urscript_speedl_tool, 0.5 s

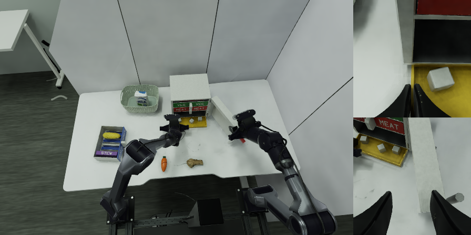R 243 808 395, -29 74 61, 90 1 43, 41. L -33 1020 520, -3 72 69, 100 0 4, 3. Camera 1038, -2 88 48, 100 2 0

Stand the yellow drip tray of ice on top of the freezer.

speedl(in_tool([0.000, 0.000, 0.000, 0.00, 0.00, 0.00]), a=5) # right
rq_move(153) # right
speedl(in_tool([-0.001, 0.001, 0.000, 0.00, 0.00, 0.00]), a=5) # left
rq_move(255) # left
